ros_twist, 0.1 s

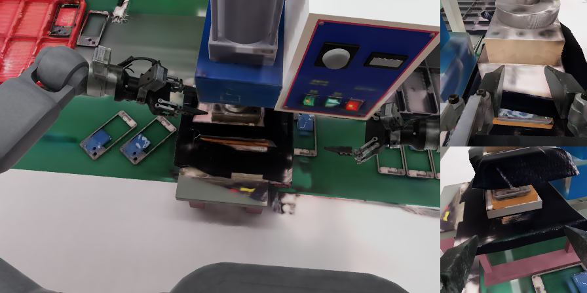R 465 -173 202, 14 92 -38, 99 -15 0, 87. L 484 120 245, 7 -93 -36, -100 -6 -2, 42. Camera 91 43 878, 42 4 -91, 10 -100 0

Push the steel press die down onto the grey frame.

right_twist: {linear: {x: 0.001, y: 0.001, z: 0.003}, angular: {x: 0.00, y: 0.00, z: 0.00}}
right_gripper: {position: 0.088}
left_twist: {linear: {x: 0.000, y: -0.002, z: -0.060}, angular: {x: -0.02, y: 0.02, z: 0.00}}
left_gripper: {position: 0.041}
